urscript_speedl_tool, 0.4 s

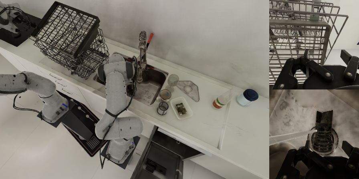R -57 1307 799, 32 93 -15, -94 30 -19, 89. L -765 732 982, 22 87 44, -88 -2 47, 89. Camera 1370, 0 86 51, 100 0 0

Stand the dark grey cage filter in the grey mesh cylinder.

speedl(in_tool([-0.012, 0.000, 0.056, 0.00, -0.04, 0.01]), a=5) # right
rq_move(0) # right
speedl(in_tool([0.000, 0.000, 0.000, 0.00, 0.00, 0.00]), a=5) # left
rq_move(0) # left
